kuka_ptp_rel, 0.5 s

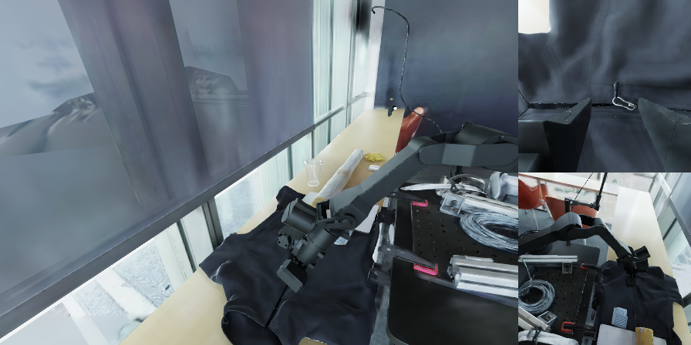R joints 22 154 107 -10 -2 21, 550 231 53, 48 24 -84, 8 -97 -23, 50. Camera 347 577 537, 55 -73 -40, -82 -56 -11

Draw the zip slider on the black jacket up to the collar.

PTP_REL {A1 3.12, A2 1.33, A3 2.46, A4 0.78, A5 1.82, A6 1.71}
GRIP(51.2)
